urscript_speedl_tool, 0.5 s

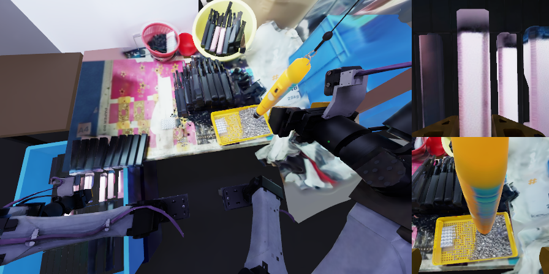R 229 262 175, -11 54 83, 99 -1 14, 93. L -478 699 -16, -3 93 38, 98 -5 19, 22. Camera 565, 7 93 35, 100 -8 0

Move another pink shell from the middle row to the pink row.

speedl(in_tool([0.000, 0.000, 0.000, 0.00, 0.00, 0.00]), a=5) # right
rq_move(0) # right
speedl(in_tool([-0.008, -0.002, 0.018, 0.01, 0.01, 0.00]), a=5) # left
rq_move(224) # left
